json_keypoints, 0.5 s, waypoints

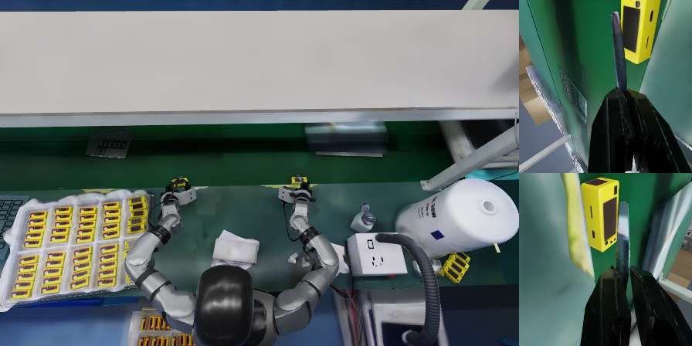R 431 -244 61, 75 -24 -62, 63 -2 78, 8. L 422 279 64, 73 29 -62, -63 -6 -77, 4. Camera 50 -46 1017, 41 -2 -91, -1 -100 2
{"right": {"points": [341.0, -215.2, 134.5, 422.1, -243.7, 49.7, 440.0, -244.3, 71.7]}, "left": {"points": [334.4, 244.6, 137.9, 414.7, 278.7, 54.6, 429.5, 280.0, 72.8]}}

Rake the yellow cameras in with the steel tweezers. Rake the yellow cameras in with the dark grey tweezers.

{"right": {"points": [343.2, -219.2, 144.5, 427.7, -245.4, 62.8, 439.6, -248.6, 78.5]}, "left": {"points": [337.4, 246.8, 149.0, 419.5, 277.3, 66.3, 431.3, 281.2, 82.0]}}
